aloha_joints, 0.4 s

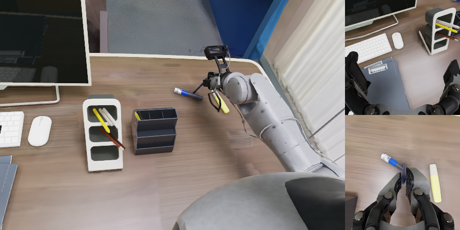R joints -49 -77 64 -72 -68 11 49, 641 -167 145, 75 12 -65, 15 -99 0, 6. L joints 102 -54 -145 -120 10 -31 -79, 354 448 365, 76 -32 -56, -36 -93 3, 121. Camera 20 205 835, 55 -25 -80, -18 -97 18
[1.779, -0.944, -2.532, -2.094, 0.183, -0.545, -1.378, 1.00, -0.848, -1.338, 1.123, -1.262, -1.191, 0.200, 0.850, 0.05]

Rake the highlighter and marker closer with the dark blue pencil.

[1.779, -0.944, -2.532, -2.094, 0.183, -0.545, -1.378, 1.00, -0.981, -1.329, 1.125, -1.466, -1.245, 0.237, 0.929, 0.00]
